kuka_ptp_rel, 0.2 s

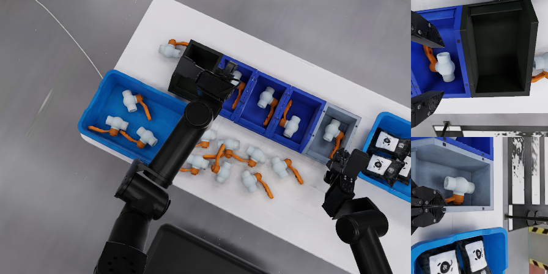R joints -41 -37 59 -86 -80 24 -44, 593 -172 65, 71 1 -71, 1 -100 0, 3. L joints -38 13 -15 -66 107 -5 71, 637 261 96, 42 0 -91, 90 -6 42, 78. Camera 210 125 1410, 17 8 -98, 45 -89 0

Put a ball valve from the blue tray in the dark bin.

R: GRIP(0.0)
L: PTP_REL {A1 -0.67, A2 6.73, A3 -5.42, A4 -3.47, A5 5.64, A6 4.83, A7 2.75}
L: GRIP(78.5)
